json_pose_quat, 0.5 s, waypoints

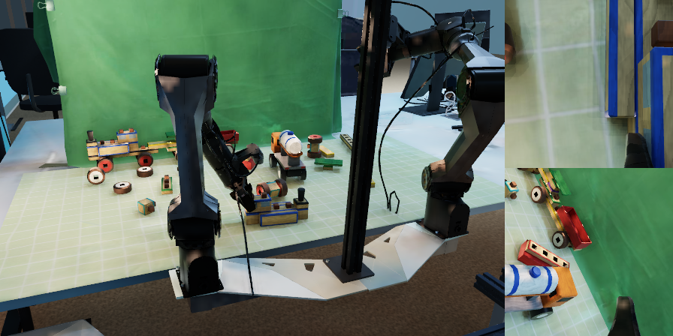R 259 -212 381, 79 54 -30, 55 -41 72, 51. L 172 129 57, -6 -50 -86, -99 13 -1, 31. Camera -689 424 499, 88 -31 -36, -33 -94 0
{"right": {"position": [0.259, -0.212, 0.381], "rotation": [0.078, 0.600, 0.536, 0.588], "gripper": 0.051}, "left": {"position": [0.172, 0.129, 0.057], "rotation": [0.195, 0.635, -0.727, 0.175], "gripper": 0.031}}

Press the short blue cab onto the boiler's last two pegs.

{"right": {"rotation": [0.078, 0.601, 0.536, 0.588], "gripper": 0.052}, "left": {"position": [0.164, 0.139, 0.039], "rotation": [0.191, 0.630, -0.739, 0.140], "gripper": 0.019}}
